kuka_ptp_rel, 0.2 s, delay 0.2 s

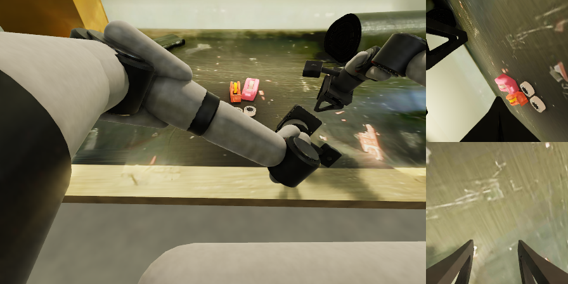R joints -41 60 -33 -110 5 46 -57, 582 -259 109, 35 21 -91, 88 -40 24, 44. L joints -77 5 -100 -107 -14 70 -8, 481 -150 119, 84 -32 -45, -23 53 -81, 0. Torso joints 557. Base. Camera 62 59 480, 70 0 -72, 0 -100 -1

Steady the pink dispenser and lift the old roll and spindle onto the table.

R: GRIP(45.0)
SET_base({forward 9.1, left 3.6, turn_left 0.12})
